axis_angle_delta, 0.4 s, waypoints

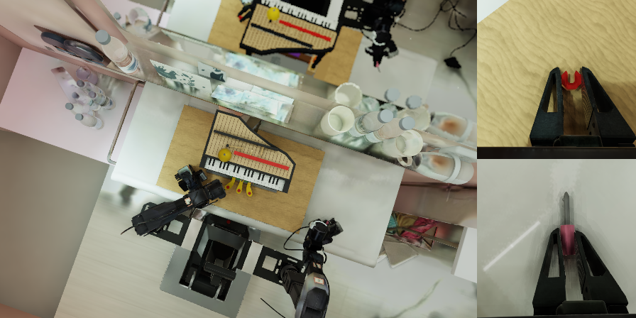R 275 -379 14, 52 -40 -75, -60 -80 0, 11. L 286 248 85, 49 59 -64, 77 -64 1, 16. Camera 329 46 1296, 6 2 -100, 36 -93 0

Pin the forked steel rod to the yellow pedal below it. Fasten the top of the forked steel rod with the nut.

right position: 0.3 0.4 2.2; rotation: 0.04 0.05 1.00 1.4; gripper: 0.0
left position: 0.0 -0.1 0.1; rotation: -0.05 0.02 -1.00 4.6; gripper: 0.0
